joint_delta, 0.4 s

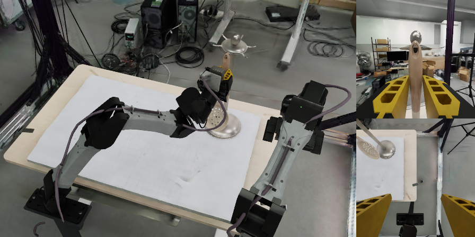R joints -12 78 98 -84 -5 -11, 276 -353 307, 45 -1 -89, 0 -100 1, 94. L joints -50 131 100 54 -36 14, 478 -107 331, 92 -19 33, -20 -98 -1, 22. Camera -426 -260 1094, 64 22 -74, 33 -95 0

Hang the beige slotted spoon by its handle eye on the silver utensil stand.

L500500503500501500524
